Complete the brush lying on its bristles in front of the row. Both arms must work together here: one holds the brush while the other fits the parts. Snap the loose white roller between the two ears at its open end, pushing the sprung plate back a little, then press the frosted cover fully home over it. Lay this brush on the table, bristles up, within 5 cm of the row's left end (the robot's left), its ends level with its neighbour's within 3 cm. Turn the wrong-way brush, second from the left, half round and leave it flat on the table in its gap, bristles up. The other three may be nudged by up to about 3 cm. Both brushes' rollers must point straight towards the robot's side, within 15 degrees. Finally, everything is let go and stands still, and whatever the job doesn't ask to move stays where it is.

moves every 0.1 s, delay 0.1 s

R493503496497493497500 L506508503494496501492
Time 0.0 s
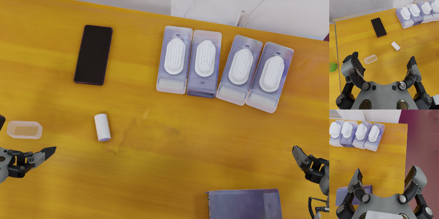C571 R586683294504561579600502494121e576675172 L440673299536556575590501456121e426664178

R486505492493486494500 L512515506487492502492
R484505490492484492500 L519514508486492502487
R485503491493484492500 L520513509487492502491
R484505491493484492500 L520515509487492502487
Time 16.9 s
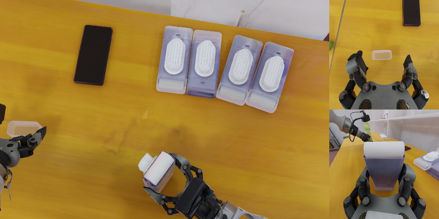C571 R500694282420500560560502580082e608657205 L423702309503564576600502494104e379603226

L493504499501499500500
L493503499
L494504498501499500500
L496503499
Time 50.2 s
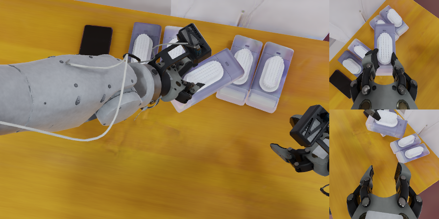C571 R564681299440559554567501574061e632629194 L525683333560567544557503418033e447581272

L510505515500482500490
L511506515500482500490
L510507515499482500490
L510508515499482500490
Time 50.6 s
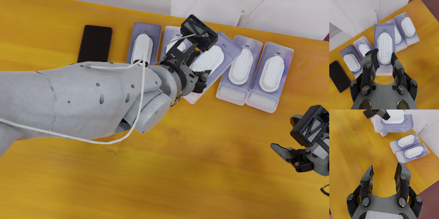C571 R564681299440559554567501574061e632629194 L528685340545568559578502438033e451587273

L510508516500482500490e515524502
L510508514500483500490e514524501
L509507510499486499490
L508505508499489499490
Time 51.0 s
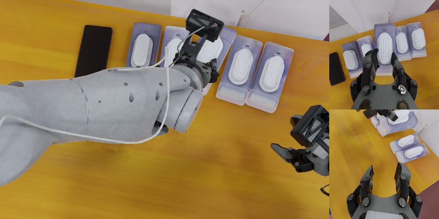C571 R564681299440559554567501574061e632629194 L531688347529567568591502459033e457594274

L504503505500494500490
L504503504500495500490
L502503506500494500490
L503502505500494500490
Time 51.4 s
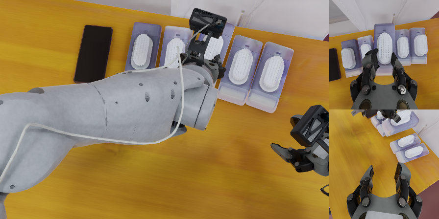C571 R564681299440559554567501574061e632629194 L532689349523567570595502468033e462598273

L503502505500495500490
L504502504500495500490
L502503505500495501490
L502503503500496500490
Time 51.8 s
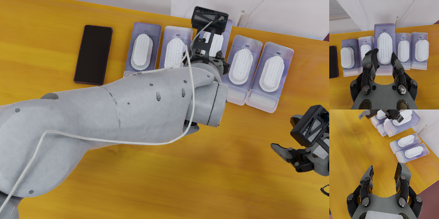C571 R564681299440559554567501574061e632629194 L533690351518567572597502474033e465601272

L501501502
hold
hold
hold
